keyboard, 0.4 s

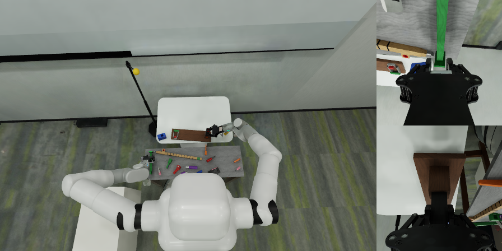R 127 1270 463, -70 71 5, -7 0 -100, 24. L -287 1274 294, 1 84 54, -100 6 -8, 29. Camera 1368, -2 93 38, 100 2 0

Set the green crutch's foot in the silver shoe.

R> x24 L> a5 f3 s1 e1 j3
